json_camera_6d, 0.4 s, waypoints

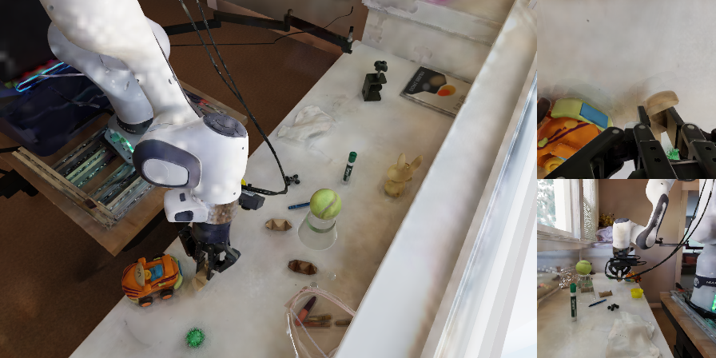R -133 194 724, -19 81 55, 89 38 -26, 22. Camera 745, 0 -57 -82
{"arm": {"position": [-0.133, 0.194, 0.724], "rotation": [0.423, -0.435, 0.795, 0.886, 0.384, -0.261], "gripper": 0.022}}

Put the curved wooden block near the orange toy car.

{"arm": {"position": [-0.134, 0.212, 0.730], "rotation": [0.431, -0.426, 0.795, 0.882, 0.386, -0.272], "gripper": 0.000}}
